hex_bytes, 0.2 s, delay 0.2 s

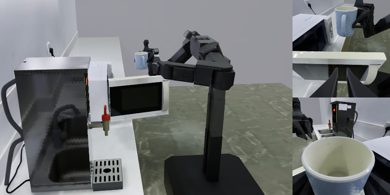R -29 470 1934, -35 9 -93, -94 1 35, 77. L 30 474 1733, -33 34 88, 94 2 35, 15. Base. Camera 808, 0 34 94, 100 0 0

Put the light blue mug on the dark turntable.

6FA90D7D369385C807A1F60C7FD9068D38787C1E0C800800800
